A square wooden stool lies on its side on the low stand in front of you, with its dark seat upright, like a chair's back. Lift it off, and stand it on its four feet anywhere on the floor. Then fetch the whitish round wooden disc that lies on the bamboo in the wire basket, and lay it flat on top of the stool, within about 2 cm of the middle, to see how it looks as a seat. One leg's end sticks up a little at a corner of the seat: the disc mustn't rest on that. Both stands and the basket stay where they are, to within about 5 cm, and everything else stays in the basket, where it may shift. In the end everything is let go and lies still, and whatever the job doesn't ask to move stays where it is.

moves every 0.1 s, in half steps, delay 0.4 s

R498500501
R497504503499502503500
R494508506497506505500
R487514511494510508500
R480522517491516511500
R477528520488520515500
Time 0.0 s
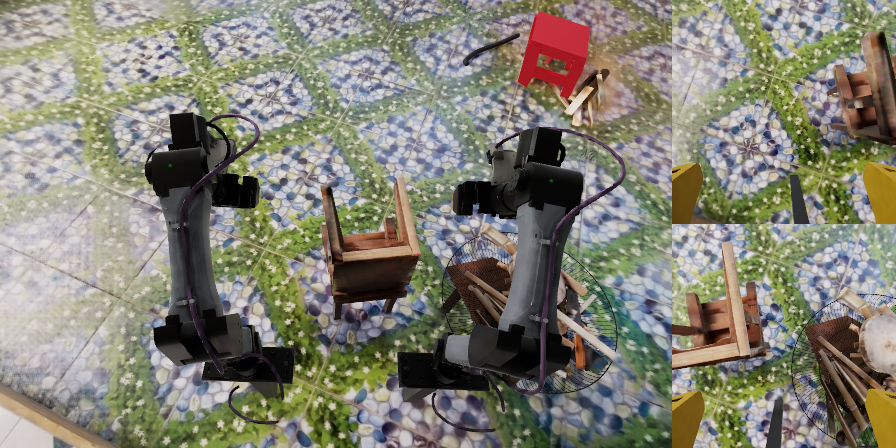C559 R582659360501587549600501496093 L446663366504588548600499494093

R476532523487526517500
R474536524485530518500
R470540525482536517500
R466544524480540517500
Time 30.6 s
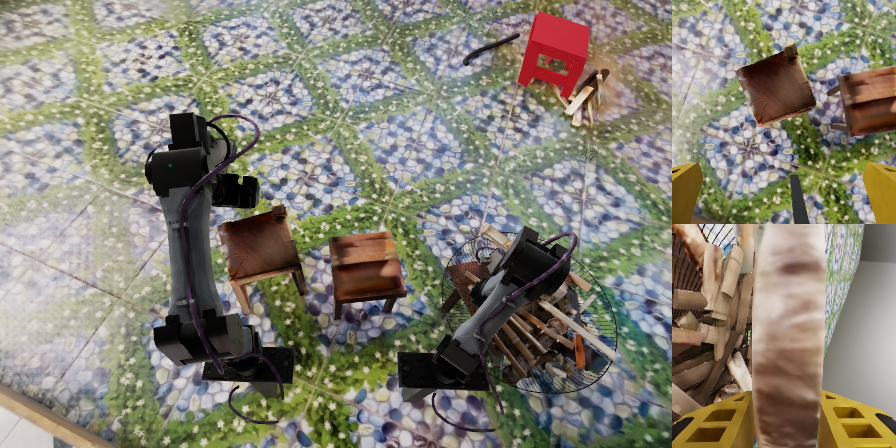C559 R639740355578548540541413526029 L446663366504588548600499494093

R520422529526496478490
R520428527526498478490
R516440522523498482490
R512456517518500485490
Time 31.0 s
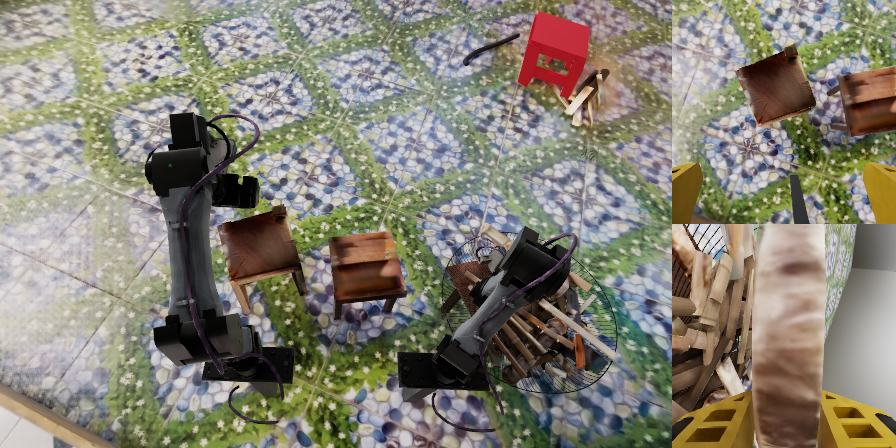C559 R639738357578546543538412527029 L446663366504588548600499494093

R508470512512500492490
R507480508509500495490
R504486505505500496490
R503490503
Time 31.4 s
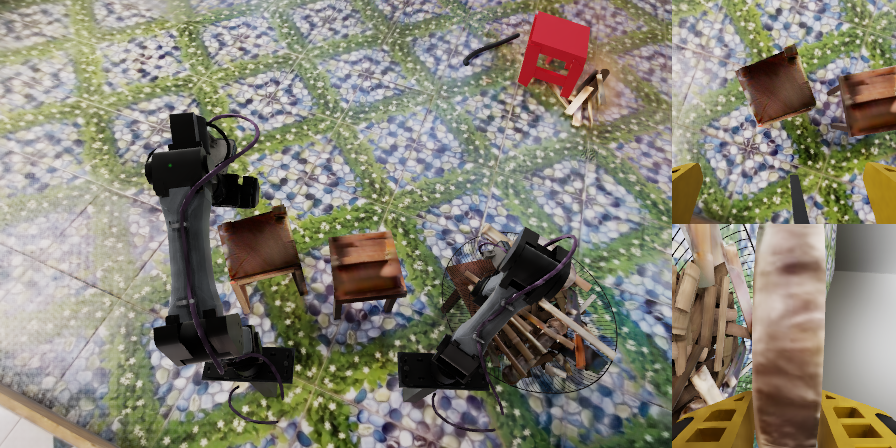C559 R641732359580538547532408521029 L446663366504588548600499494093

R503494503
hold
hold
hold
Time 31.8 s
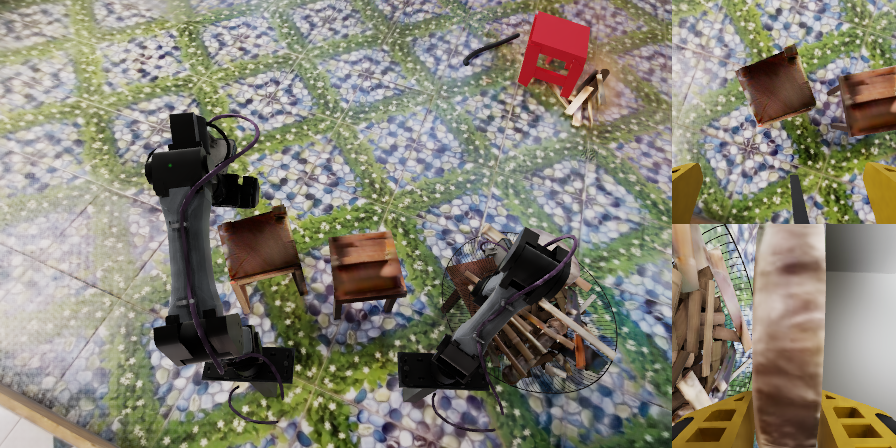C559 R641730360580535548530406518029 L446663366504588548600499494093

R499500509500498500490
R489502529500492500490
R472504562500482500490
R452510601501468502490
R420520639497454503490
R387540660491444505490
R353564670484436508490
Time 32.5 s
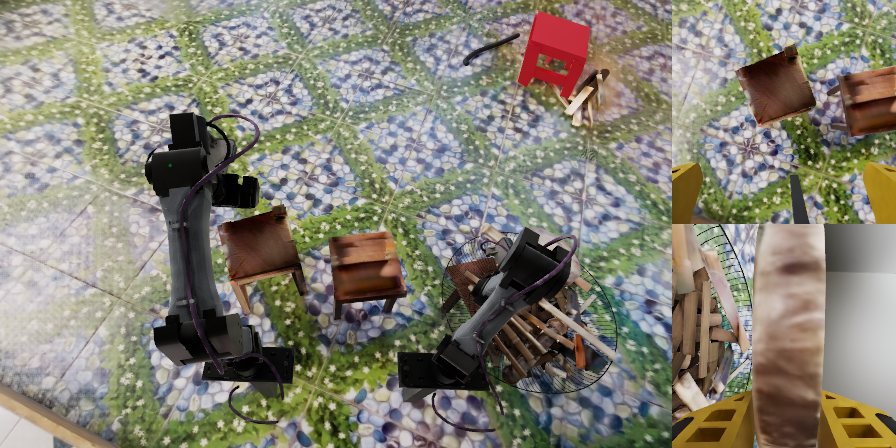C559 R641729361581533549529406517029 L446663366504588548600499494093

R317582672478430510490
R282590667475424508490
R340580607477446506490
R317580596476442504490
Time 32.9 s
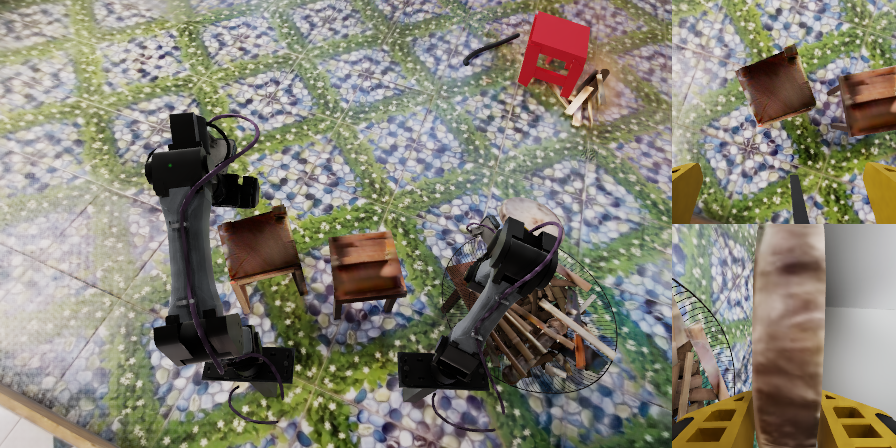C559 R631724382569525567521403515029 L446663366504588548600499494093

R283584590477438501490
R225588597477426499490
R274580564478440499490
R247584539478434499490
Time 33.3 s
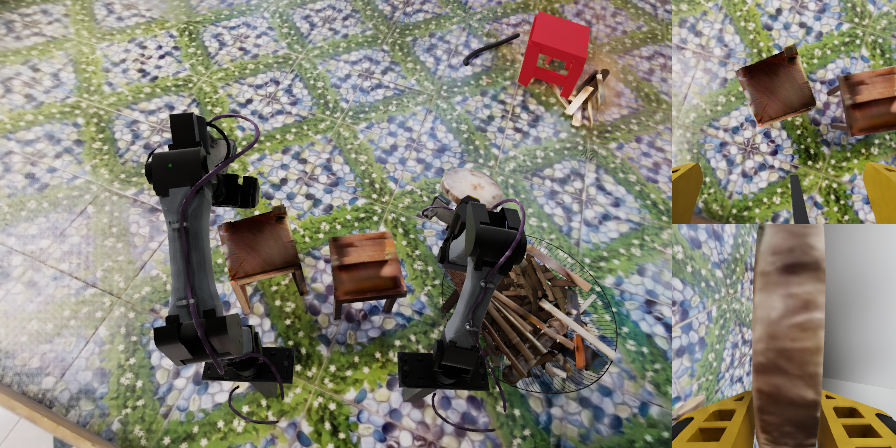C559 R601728408539527588514404523029 L446663366504588548600499494093

R237590515478434497490
R314586506479454494490
R268588481478444492490
R234588455480434492490
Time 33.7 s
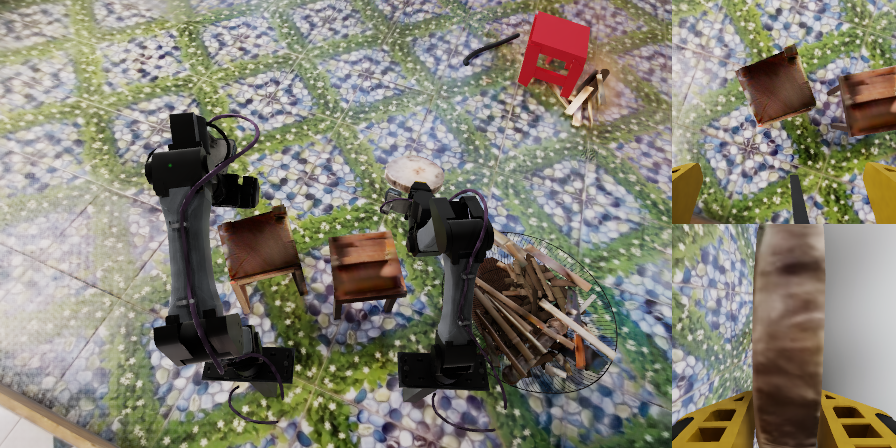C559 R564731423507528596505404528029 L446663366504588548600499494093

R302582463482452491490
R278584436482444491490
R269588409482440489490
R257590392484440489490
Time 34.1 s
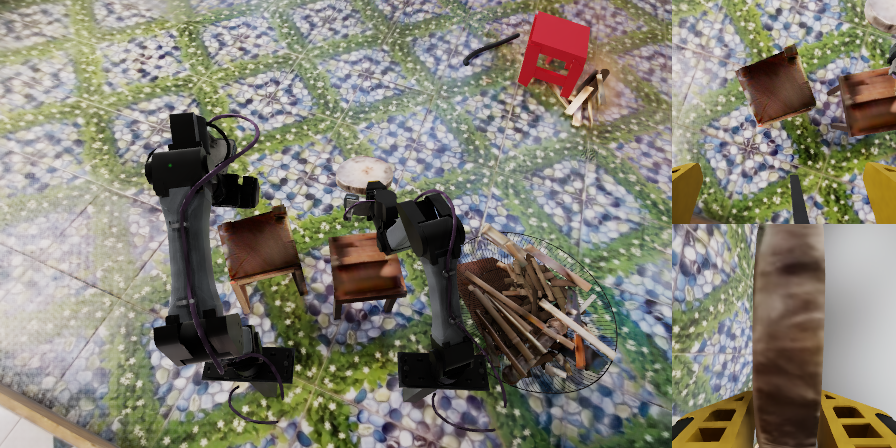C559 R530735426480530593496405530029 L446663366504588548600499494093

R326584409484454489490
R335584393484452489490
R356584392485456486490
R372582402487464487490
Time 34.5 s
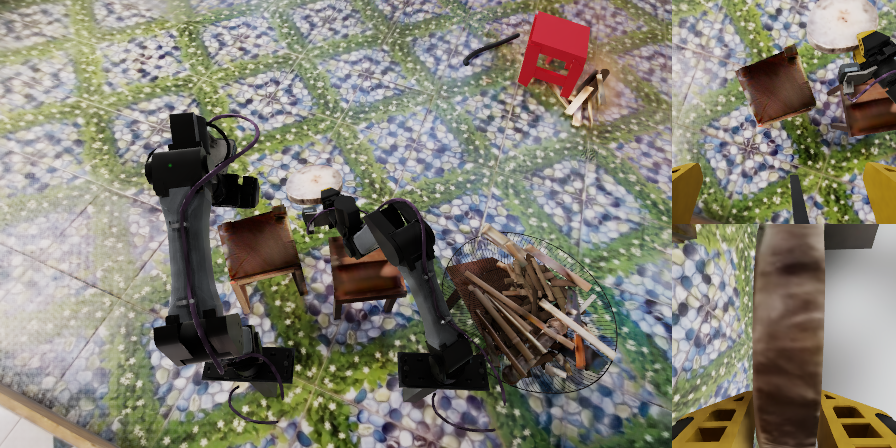C559 R494739419455530584487405527029 L446663366504588548600499494093

R392578406487468487490
R420574419487474487490
R456568445487482487490
R484564472489490487490
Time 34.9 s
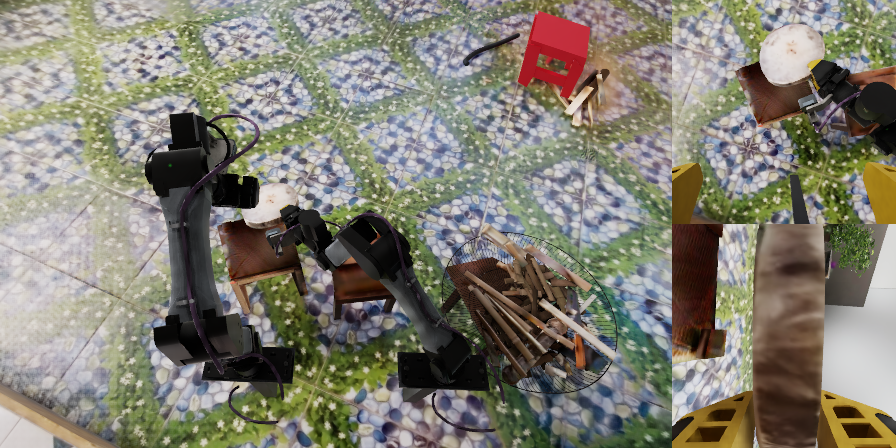C559 R466742404436531570480405524029 L446663366504588548600499494093

R500562487489496487490
R503560491490498489490
R503560491490498489490
R503560491492498488490
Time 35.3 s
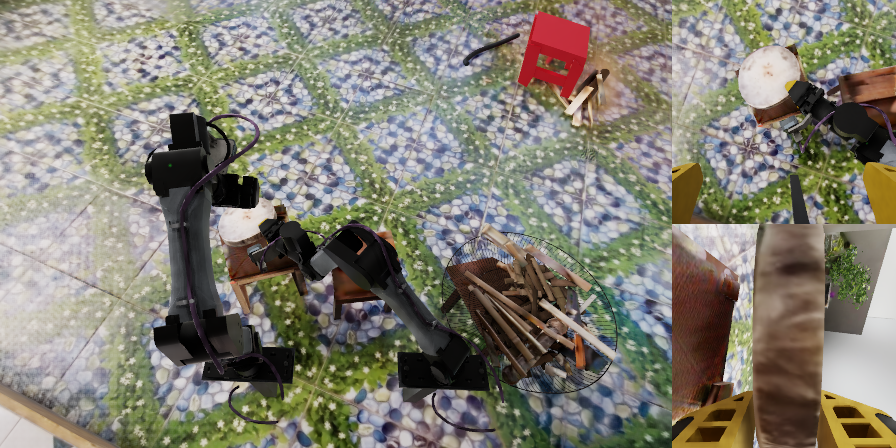C559 R453744394427532561476405522029 L446663366504588548600499494093

R505556490492498488490
R505542490493498492490
R502520493496500495490
R496498499
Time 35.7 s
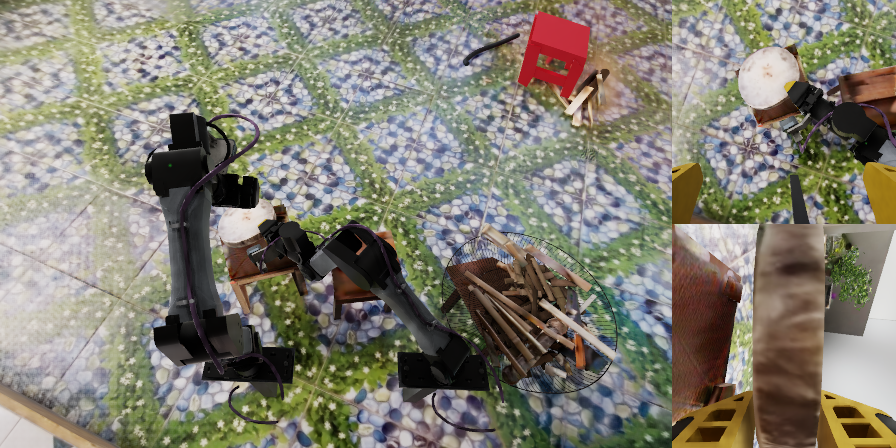C559 R453746394427533560475406523029 L446663366504588548600499494093

R494486502
R492486503
R494488500
R496490499
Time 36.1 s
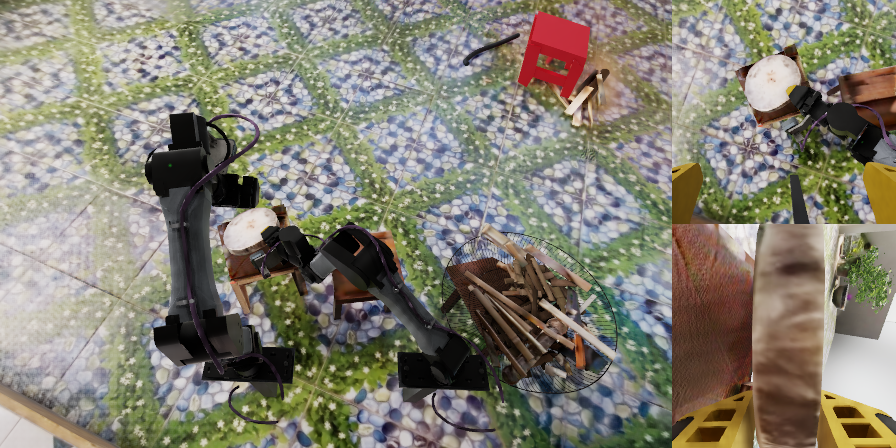C559 R454753392430541558470409527029 L446663366504588548600499494093

R496490501
R499490503
R496490501
R498490501
R498490501
R499490503
R499490503
R499492503
R498492501
R498492501
R498492501
R499494503
R501496502
R500496500
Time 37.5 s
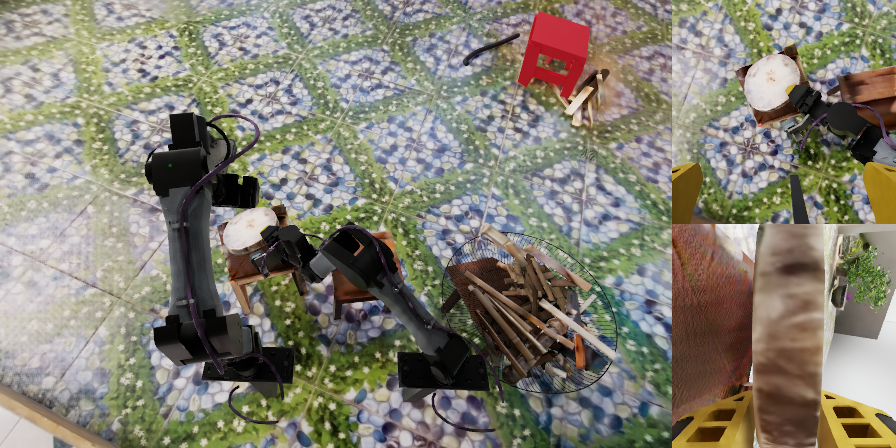C559 R454753392429540558470408527029 L446663366504588548600499494093

R498496501
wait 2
R511520496494500496490
R522544490490500489490
R521552489490500489490
R521560487489500487490
R521568487489500487490
R521576487489500487490
R523580486489500487490
R523584486490500489490
R522582484487500486515
R521576482483500482515
R520580483480500477527
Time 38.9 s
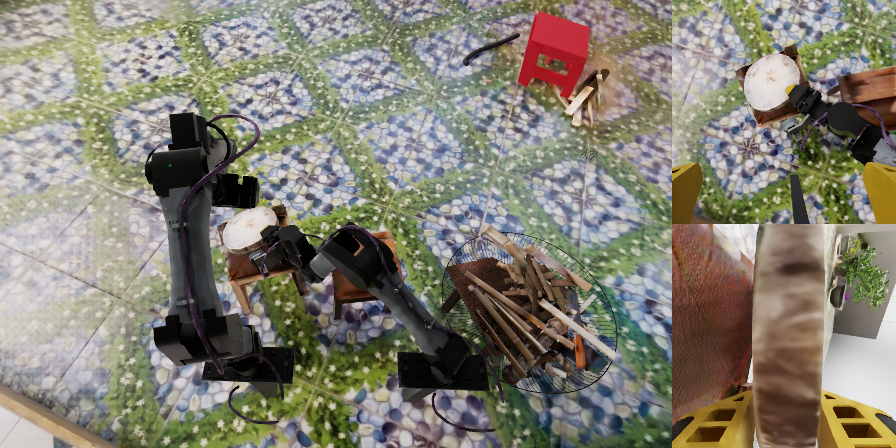C559 R454753392429540558470408526029 L446663366504588548600499494093

R525602479473500469514
R528624476466500461521
R535650471458500451515
R543654464459500453519
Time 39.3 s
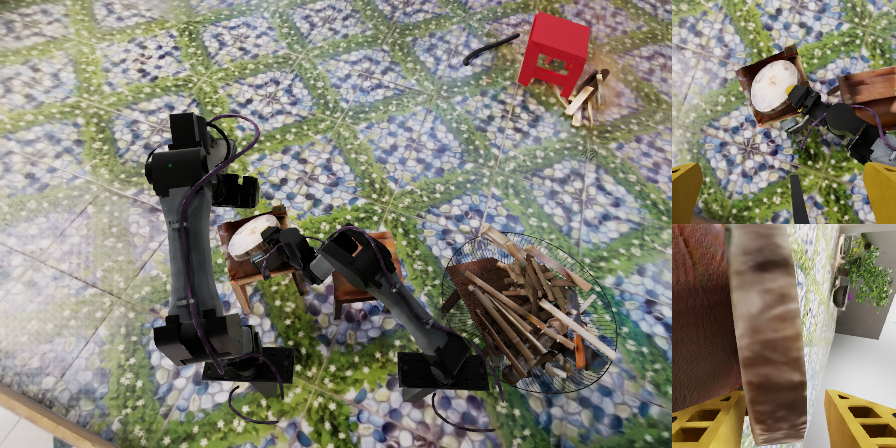C559 R454755392429540558470408526046 L446663366504588548600499494093

R552658455462500456512
R559658450463500458506
R557650451466500461500
R554642454469500464500
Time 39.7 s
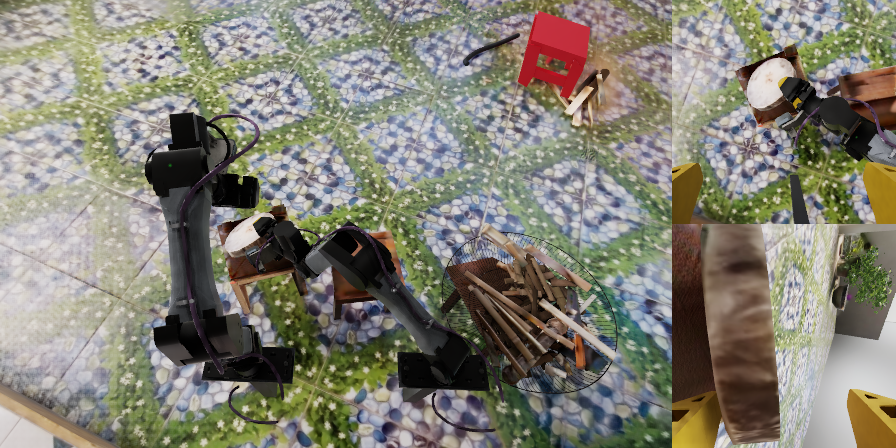C559 R451752395429540558470409527070 L446663366504588548600499494093

R552634455470500466500
R551630457465500459500
R544612462463500458500
R535576471466500461500
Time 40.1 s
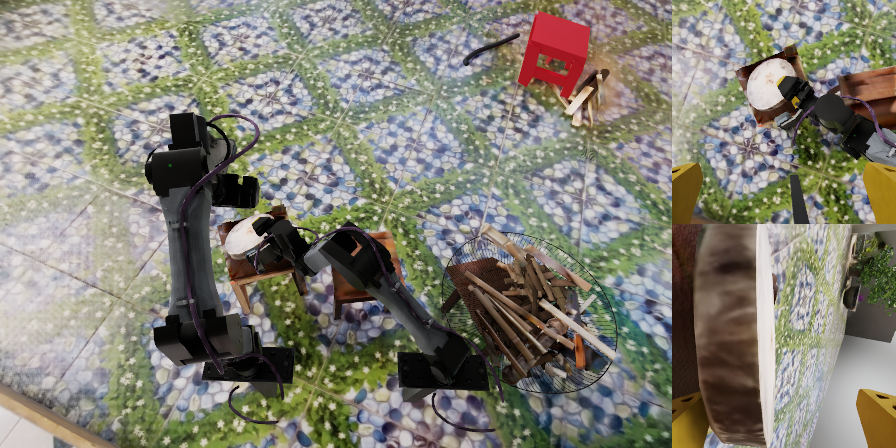C559 R451756395432546556465411531082 L446663366504588548600499494093

R526548478473500469500
R532534475477500476508
R541534465480500477508
R554524454480500479507
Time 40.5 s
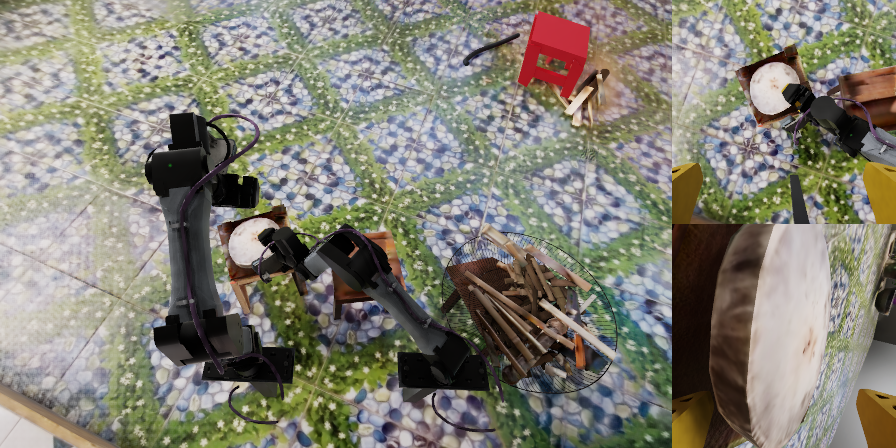C559 R455769392438560551455420540082 L446663366504588548600499494093

R566512444482500479500
R566476444483500482500
R552430455490500489500
R538392468494500494500
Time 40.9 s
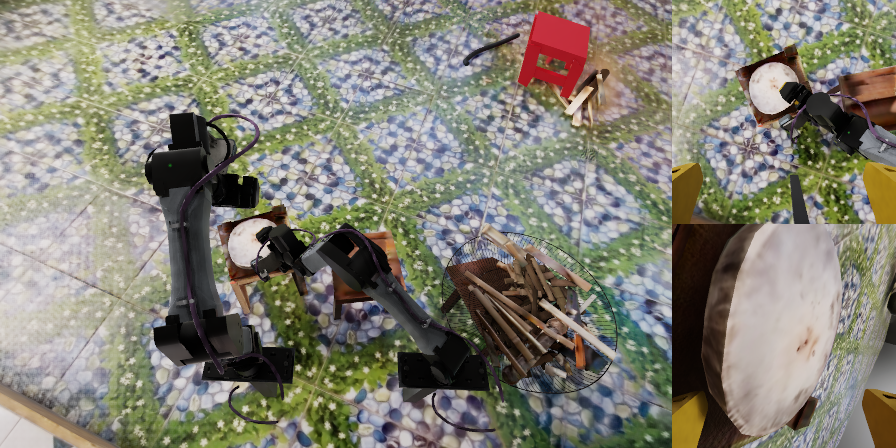C559 R455770392441564549452423542090 L446663366504588548600499494093

R533380472494500494500
R538388468490500489500
R549408458486500484500
R552462455480500479500
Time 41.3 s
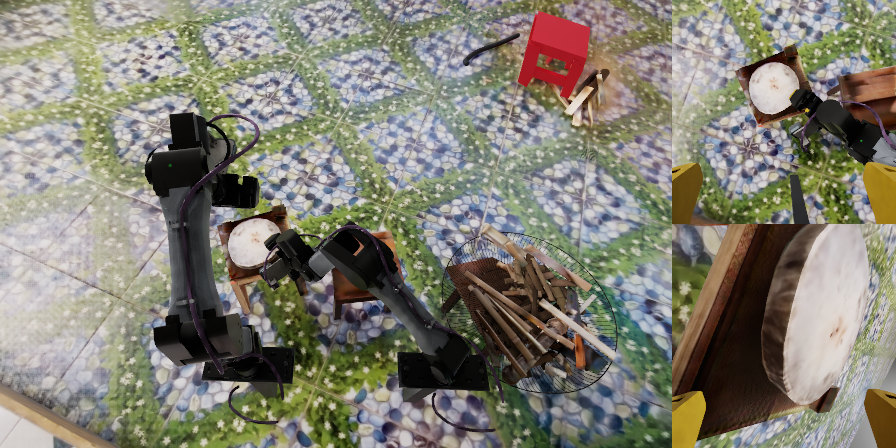C559 R462767385444569546448428545091 L446663366504588548600499494093

R551506457479500475500
R547540459477500476500
R547550459476500474500
R544544462480500477500
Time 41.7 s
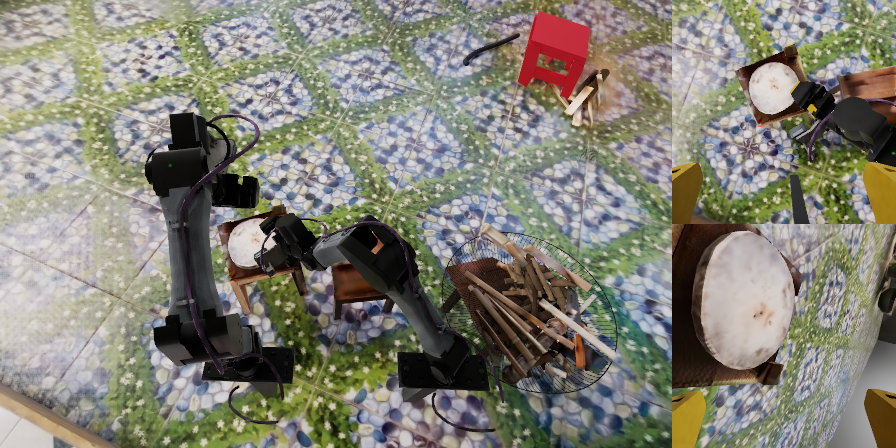C559 R461743386439562550453422541091 L446663366504588548600499494093

R543542464480500479500
R538534468483500480500
R528520476487500486500
R518508485490500491500
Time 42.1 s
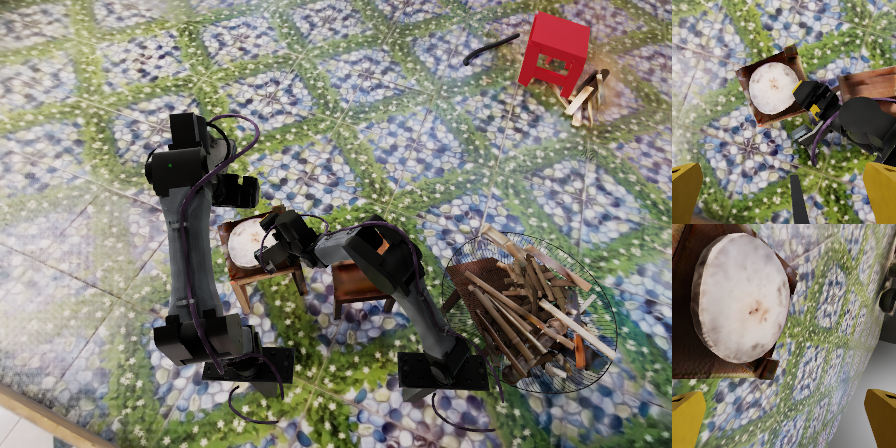C559 R463741385440564549452423542091 L446663366504588548600499494093

R513504489494500494500
R510508492494500496500
R508512493496500495500
R505510496
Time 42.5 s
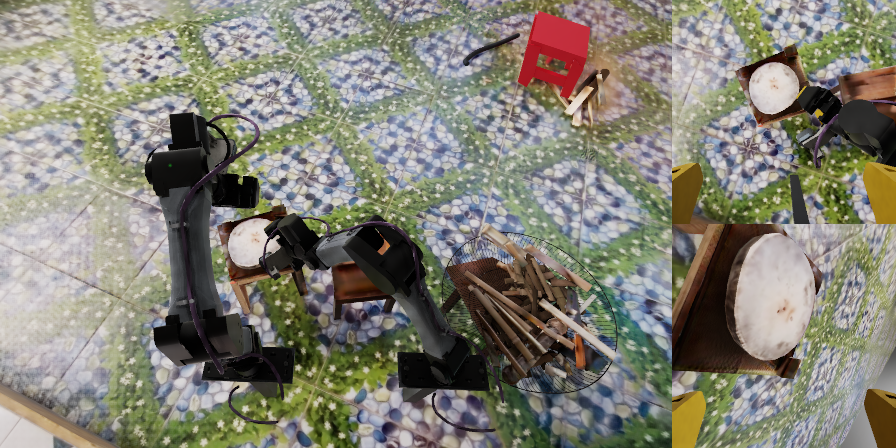C559 R466744382445570545447429546091 L446663366504588548600499494093

R502506499
hold
hold
hold
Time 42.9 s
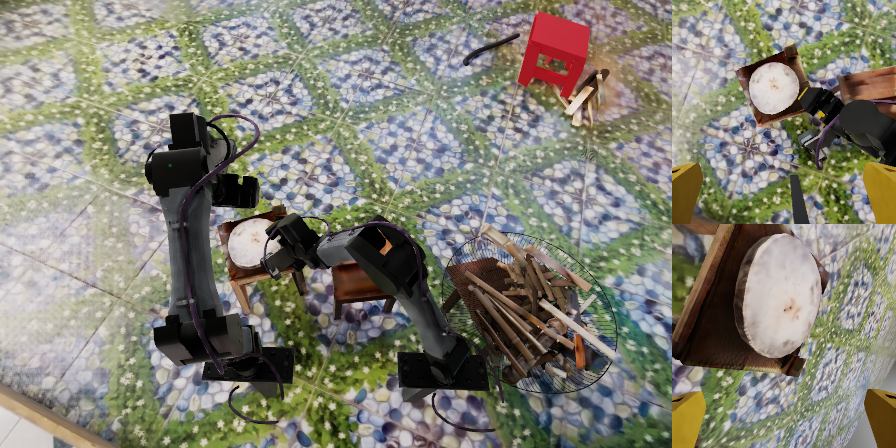C559 R467745381446572544446431548091 L446663366504588548600499494093

hold
hold
hold
hold
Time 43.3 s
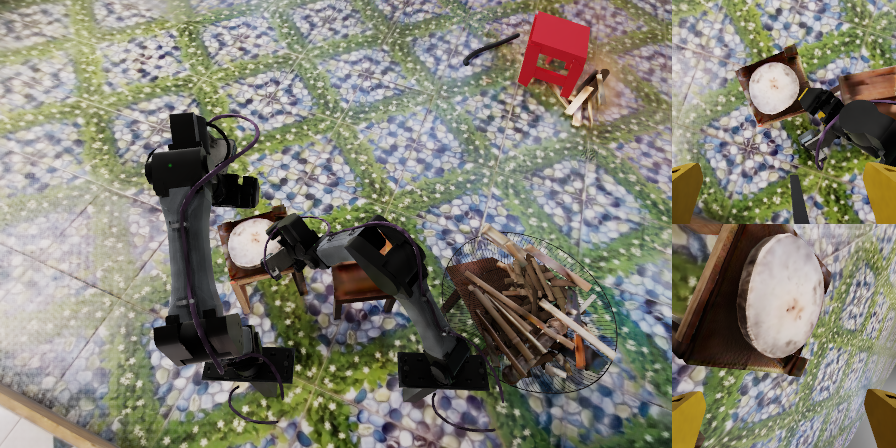C559 R468745381447573543445431548091 L446663366504588548600499494093

hold
hold
hold
hold
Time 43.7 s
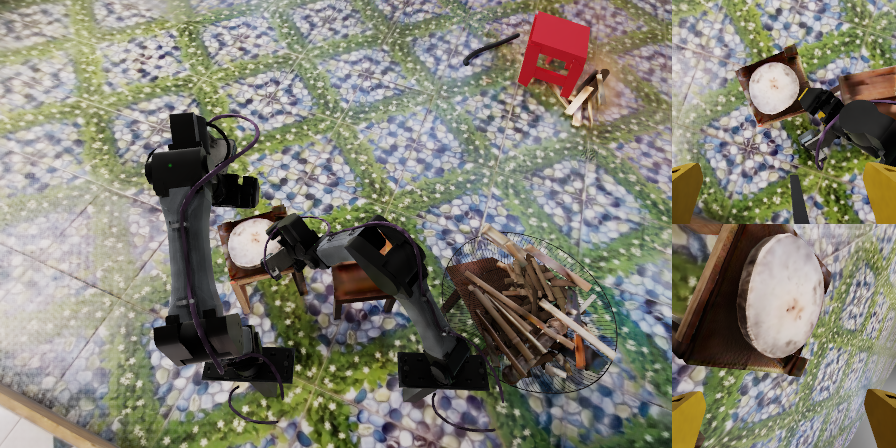C559 R468745381447573543445431548091 L446663366504588548600499494093

hold
hold
hold
hold
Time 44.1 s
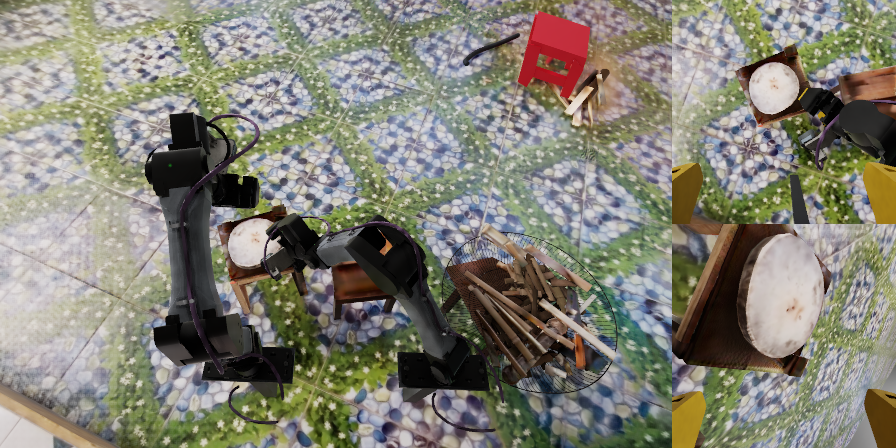C559 R468745381447573543445431548091 L446663366504588548600499494093

done
